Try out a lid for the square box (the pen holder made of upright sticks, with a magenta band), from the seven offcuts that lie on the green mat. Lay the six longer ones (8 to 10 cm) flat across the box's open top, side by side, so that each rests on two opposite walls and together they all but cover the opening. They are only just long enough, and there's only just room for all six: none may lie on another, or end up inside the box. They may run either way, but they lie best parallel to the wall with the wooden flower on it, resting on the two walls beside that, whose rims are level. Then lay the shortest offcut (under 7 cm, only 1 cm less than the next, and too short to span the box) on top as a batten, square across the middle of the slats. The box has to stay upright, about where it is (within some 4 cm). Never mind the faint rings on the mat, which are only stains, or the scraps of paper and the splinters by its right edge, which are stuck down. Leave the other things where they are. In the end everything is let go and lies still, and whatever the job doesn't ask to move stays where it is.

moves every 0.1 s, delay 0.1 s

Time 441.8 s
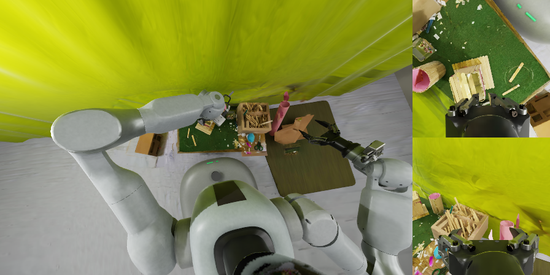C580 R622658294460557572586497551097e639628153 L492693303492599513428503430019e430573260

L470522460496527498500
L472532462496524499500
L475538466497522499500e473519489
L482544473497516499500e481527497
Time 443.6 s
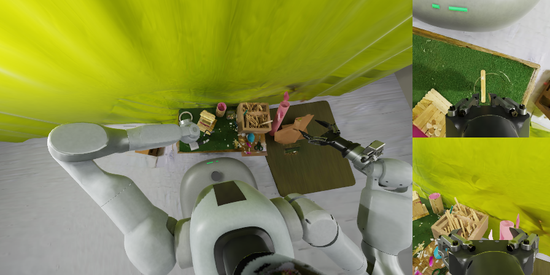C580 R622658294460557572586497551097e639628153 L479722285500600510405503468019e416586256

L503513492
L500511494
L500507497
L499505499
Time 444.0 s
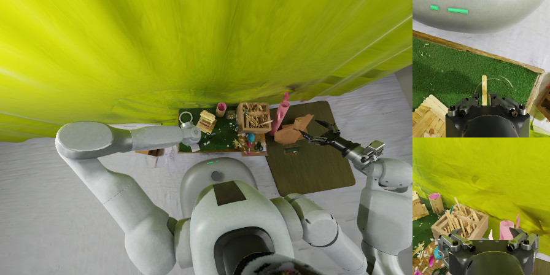C580 R622658294460557572586497551097e639628153 L480726282500600509405503468019e417589258

L499504500
L499503500
L499504499500500500487
L499504500500500500487
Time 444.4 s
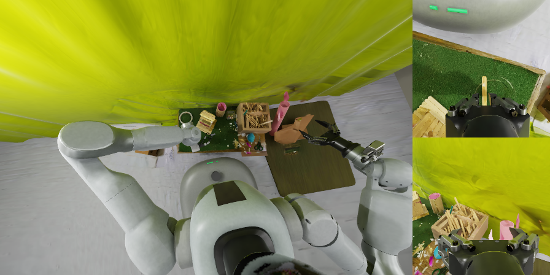C580 R622658294460557572586497551097e639628153 L480726282500600510405503469016e417589258

L498503500500500500492
L498501500
L499487501
L499474502
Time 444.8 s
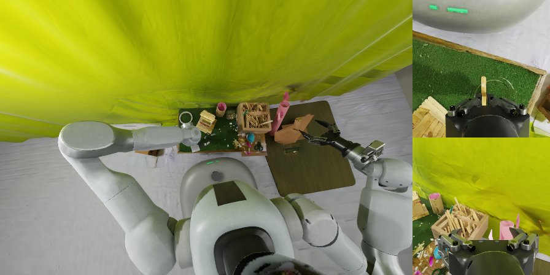C580 R622658294460557572586497551097e639628153 L479725282500600509405503468009e416588257

L503460507500490500500
L505453509500480500500
L508452517501473500500e492491490
L508454520501469500500e495496494
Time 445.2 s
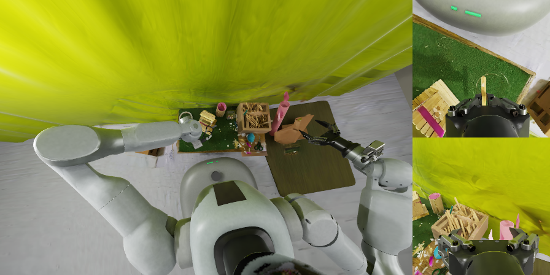C580 R622658294460557572586497551097e639628153 L480708286496600508416502445009e415582254

L510461524501469499500
L510465526501471499500
L510474525501477500500
L509481525501482500500
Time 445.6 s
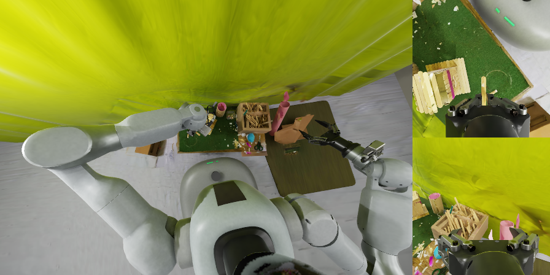C580 R622658294460557572586497551097e639628153 L484694294494600507445502416009e416580254

L505491514500491500500
L501497506e504496502
hold
hold
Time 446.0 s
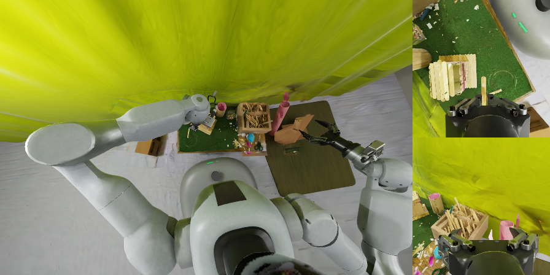C580 R622658294460557572586497551097e639628153 L485691298493600506452502412009e418579255

hold
hold
L509502508
L518502515
L527503520
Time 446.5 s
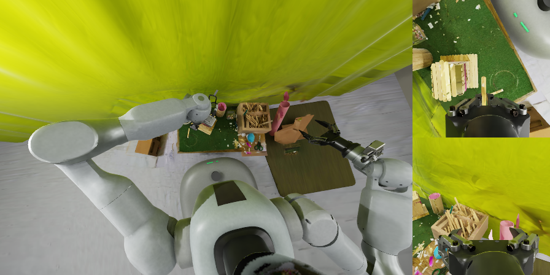C580 R622658294460557572586497551097e639628153 L488692300493600506452502412009e422579258

L530504523
L524509519500499500500e528501516
L516512514e521501511
L504510507
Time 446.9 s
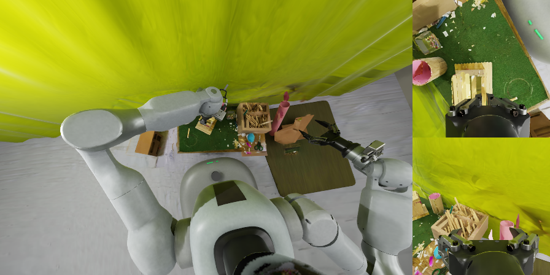C580 R622658294460557572586497551097e639628153 L498695308493600506452502412009e431580264

L501508502
L499504500
L499502500
hold
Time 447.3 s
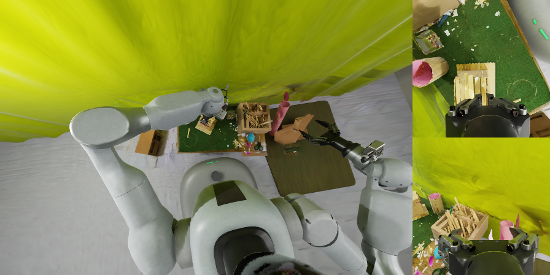C580 R622658294460557572586497551097e639628153 L498697308493600506452502412009e433581265

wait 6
L500500500500500500506
L500500500500500500506
L500500500500500500505
hold
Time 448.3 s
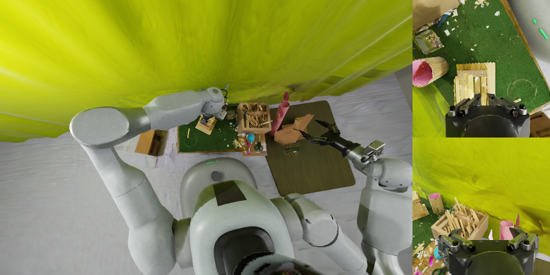C580 R622658294460557572586497551097e639628153 L498697308493600506452502412014e433581265

hold
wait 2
L500494500
L500489500
L494485498500509500505
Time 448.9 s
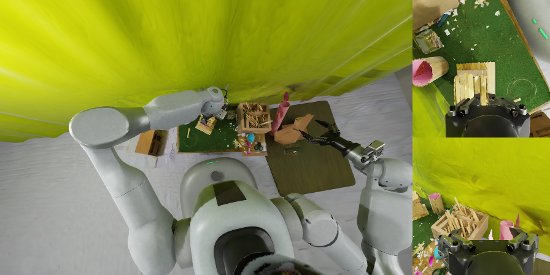C580 R622658294460557572586497551097e639628153 L498696309493600506453502412014e432580264

L489486495500519499505
L479493492500527500500
L475499488500531500500
L472506486500533500500
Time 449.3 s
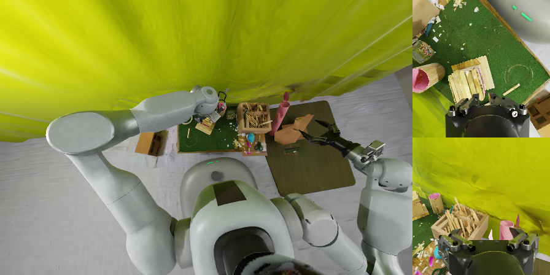C580 R622658294460557572586497551097e639628153 L491692306496600509424503435019e425576259

L470510486500534500500
L469518485499534501500
L469522486499534501500
L472529486499531500500e472521485
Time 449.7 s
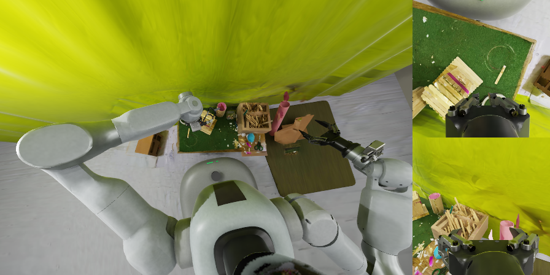C580 R622658294460557572586497551097e639628153 L479698302501599511402503481019e415578252

L474535486499528500500e473527487
L483541487499521499500
L488542491499514500500
L493538493499506500500
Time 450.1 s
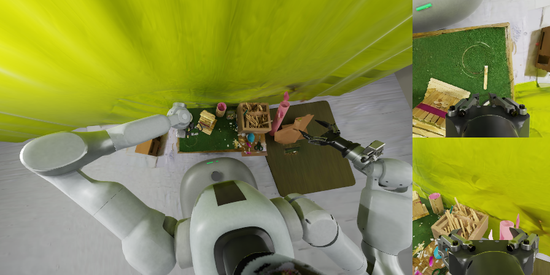C580 R622658294460557572586497551097e639628153 L471715298504599510401503514019e408587249

L496531497
L499517499
L500506500
L501499502
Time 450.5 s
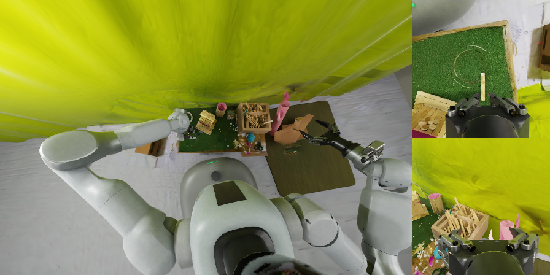C580 R622658294460557572586497551097e639628153 L470722297504600509401503514019e408592250

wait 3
L501505497
L500512493
L500513490
L499511492
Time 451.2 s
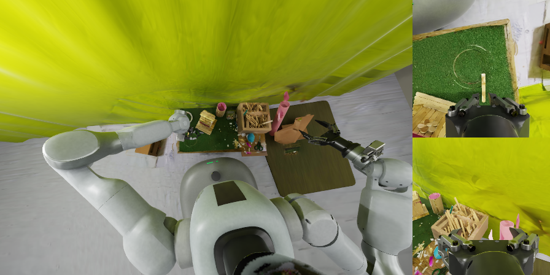C580 R622658294460557572586497551097e639628153 L470725296504599509401503514019e408593251

L499506497
L499505497
L499503499
L499503499
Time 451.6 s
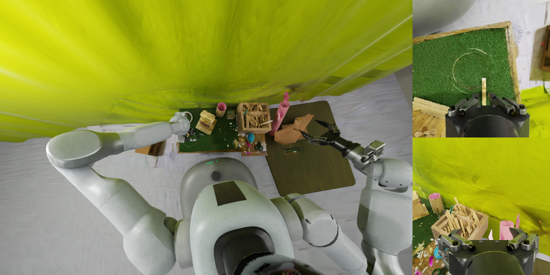C580 R622658294460557572586497551097e639628153 L470726295505599509401503514019e408594251

L499503500499500500487
L499504500499500500487
L499502499500500500492
hold
